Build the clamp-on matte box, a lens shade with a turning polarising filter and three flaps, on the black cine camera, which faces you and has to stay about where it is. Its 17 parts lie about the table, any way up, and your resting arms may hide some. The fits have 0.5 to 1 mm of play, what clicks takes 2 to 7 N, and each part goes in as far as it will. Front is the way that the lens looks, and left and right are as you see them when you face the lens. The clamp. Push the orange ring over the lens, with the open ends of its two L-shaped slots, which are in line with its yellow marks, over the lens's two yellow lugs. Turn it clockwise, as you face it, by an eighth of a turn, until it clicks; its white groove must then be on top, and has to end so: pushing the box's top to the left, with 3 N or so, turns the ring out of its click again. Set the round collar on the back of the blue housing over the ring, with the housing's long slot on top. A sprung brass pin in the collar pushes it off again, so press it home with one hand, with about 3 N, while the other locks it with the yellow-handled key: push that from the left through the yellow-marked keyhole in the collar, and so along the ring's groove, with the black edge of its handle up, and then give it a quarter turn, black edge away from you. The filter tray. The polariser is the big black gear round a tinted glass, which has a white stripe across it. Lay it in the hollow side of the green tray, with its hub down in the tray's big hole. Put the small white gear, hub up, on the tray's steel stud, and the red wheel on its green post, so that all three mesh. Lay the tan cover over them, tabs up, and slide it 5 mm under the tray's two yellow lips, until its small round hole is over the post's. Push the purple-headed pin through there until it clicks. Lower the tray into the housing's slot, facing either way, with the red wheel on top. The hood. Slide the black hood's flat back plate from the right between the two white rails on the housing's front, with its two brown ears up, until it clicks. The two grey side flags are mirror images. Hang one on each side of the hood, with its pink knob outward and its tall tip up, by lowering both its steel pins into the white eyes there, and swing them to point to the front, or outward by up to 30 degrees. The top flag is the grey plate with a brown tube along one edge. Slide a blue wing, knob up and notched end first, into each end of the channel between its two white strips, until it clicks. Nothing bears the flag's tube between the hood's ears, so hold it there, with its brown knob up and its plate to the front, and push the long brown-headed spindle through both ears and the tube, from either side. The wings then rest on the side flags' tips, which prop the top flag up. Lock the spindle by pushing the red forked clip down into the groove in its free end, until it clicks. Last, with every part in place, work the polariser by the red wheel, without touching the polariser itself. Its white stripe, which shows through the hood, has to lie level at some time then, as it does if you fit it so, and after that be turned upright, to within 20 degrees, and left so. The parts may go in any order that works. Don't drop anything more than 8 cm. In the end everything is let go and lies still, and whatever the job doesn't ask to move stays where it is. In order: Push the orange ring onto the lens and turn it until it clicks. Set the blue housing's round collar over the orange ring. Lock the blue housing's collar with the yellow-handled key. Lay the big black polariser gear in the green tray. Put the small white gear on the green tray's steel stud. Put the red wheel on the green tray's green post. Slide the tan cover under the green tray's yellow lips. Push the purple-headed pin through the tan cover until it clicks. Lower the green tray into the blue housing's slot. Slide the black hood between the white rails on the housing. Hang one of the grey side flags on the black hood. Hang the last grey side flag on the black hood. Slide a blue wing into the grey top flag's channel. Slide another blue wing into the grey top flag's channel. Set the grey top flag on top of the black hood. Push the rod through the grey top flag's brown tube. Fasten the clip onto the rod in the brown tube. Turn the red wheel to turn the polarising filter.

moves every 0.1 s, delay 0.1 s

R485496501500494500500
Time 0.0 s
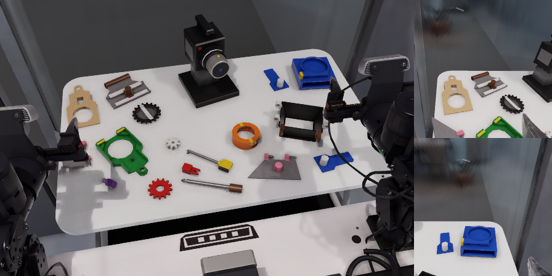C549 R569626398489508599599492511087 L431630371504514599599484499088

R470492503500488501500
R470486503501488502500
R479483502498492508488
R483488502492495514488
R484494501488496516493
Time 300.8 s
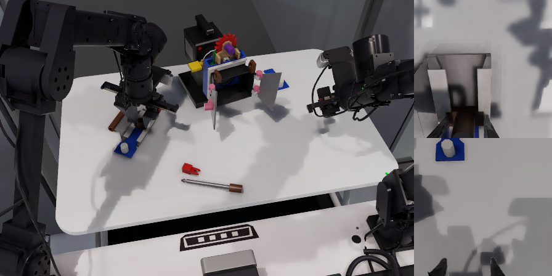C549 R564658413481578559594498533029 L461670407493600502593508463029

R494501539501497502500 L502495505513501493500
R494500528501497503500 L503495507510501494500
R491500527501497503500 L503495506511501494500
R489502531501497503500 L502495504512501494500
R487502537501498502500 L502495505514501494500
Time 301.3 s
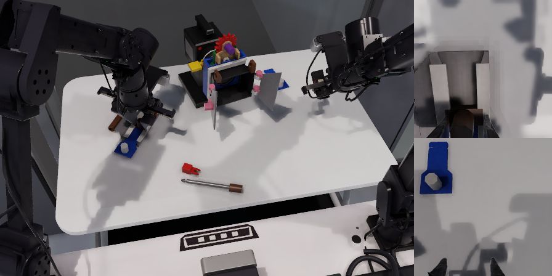C549 R564659428481578559594498534029 L461670406500598517592507462029

R489501526501498502500 L503495507511501495500
R486503524501498502500 L503495506511501494500
R481505528500498503500 L502494505512501493500
R478505531500498503500 L503494505513501493500
R483503523 L503494507511501495500
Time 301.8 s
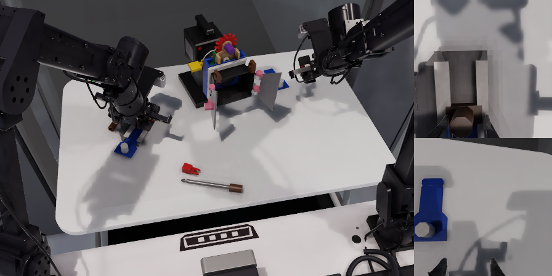C549 R558660442480578559594498535029 L461669406507594534592507462029

R482505511 L503494507511501495500
R479506505 L503494505512501494500
R479505503 L503494505511501494500
R482503504 L503494506510501495500
R486503504 L502494506509501496500
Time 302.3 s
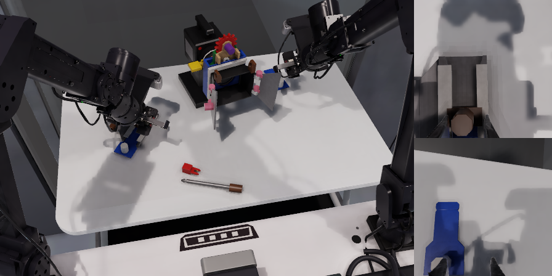C549 R551662447479578559593498536029 L462669407513587547592507462029

R488503502 L502495505510501495500
R488502499 L502495505511501495500
R487501499 L503494506511501494500
R488502498 L503493507512501494500
R491502498 L503493506510501495500
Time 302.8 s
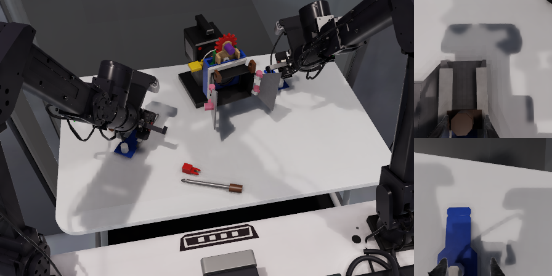C549 R547662447479578559594498535029 L462669407518580558592507462029

R493503499 L503493505514501494500
R495502499 L503492505519502492500
R495502499 L503491506522502490500
R496502499 L503490508524502489500
R495502499 L503489508517502492500
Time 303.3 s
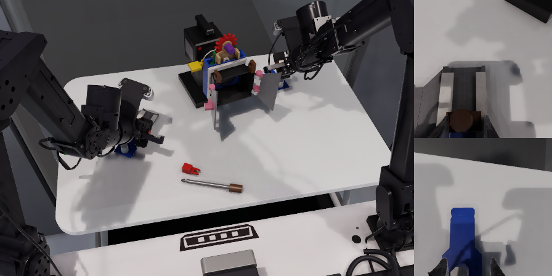C549 R546663447479578559594498535029 L462669407525563573593506463029

R496502499 L503488507510502496500
R497501500 L503491505505501498500
L502496502
L502497501
L501497501
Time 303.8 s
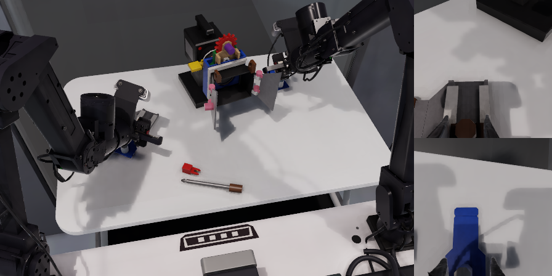C549 R545663447478578559593499536029 L462667409528554580593507463029

L501498501
hold
hold
hold
R497506497 L500503500
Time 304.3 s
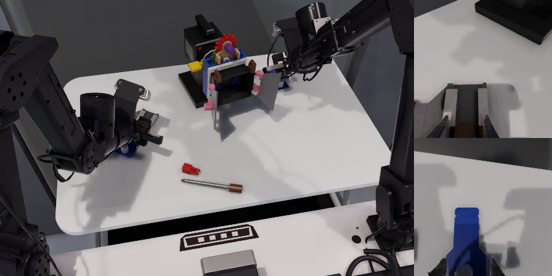C549 R545663447478578559593500536029 L462667409529553580592506462029

R495512494 L500506500
R496513492 L499506501500499499500
R499511496 L499502501
R501509499
R502510499
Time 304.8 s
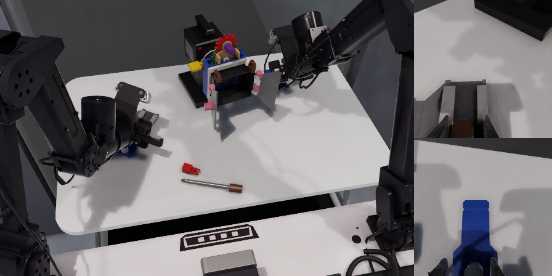C549 R543667445476577559593501537029 L462669409529552580592506462030

R502509499
R502506499
R502506499
R502508499
R502507499
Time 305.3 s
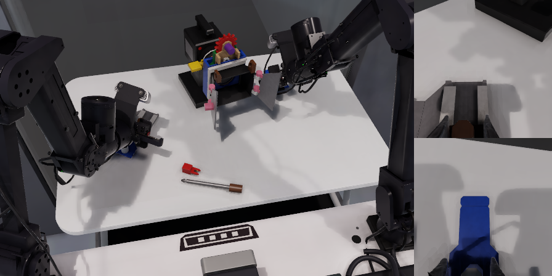C549 R543671445476577559593501537029 L462669409529552580592506462030

R502504499500501500477 L500500500500500500477
R502501499500501500477 L500500500500500500477
R501501499500501499489 L500500500500500500489
R501502498500501499493 L500500500500500500493
R502502499500501499493 L500500500500500500493
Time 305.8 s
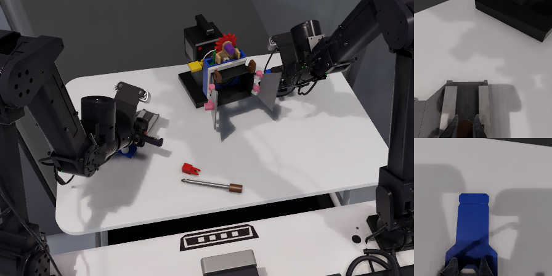C549 R543672445476577559593501536014 L462669409529552580593506463015

R502501499500500499493 L500500500500500500493
R502502498
R501502498
R501502498
R501501499
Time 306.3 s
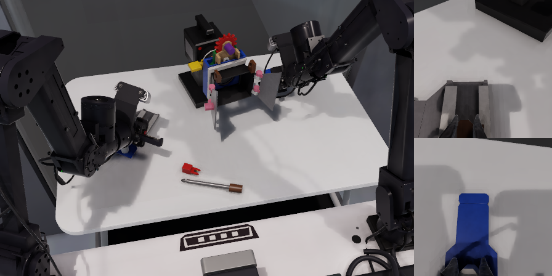C549 R543672445477577560593500536014 L462669409529552580593506463015

R501501499
R501501498
R501501498
R501501499
R501501499
hold
R500501499
R500501499
R511494500 L500487497500504500490
R521487502 L501474494500509500490
R527481497500496501490 L502475487500513501490
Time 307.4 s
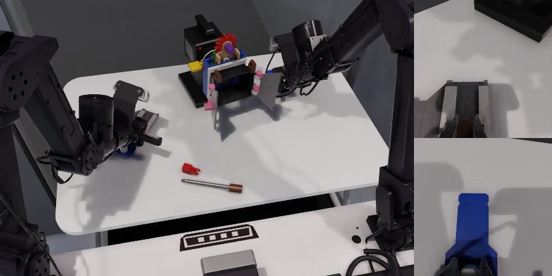C549 R546671444478578558593499536014 L462666408531552579592505460015

R524476491502492502490 L504486479499516501490
R521474488503489502490 L504493475498517501490
R515479481504486502490 L506495475499517501490
R511484474504484502490 L507496474500516501490
R507486472503482502490 L508497473499516501490
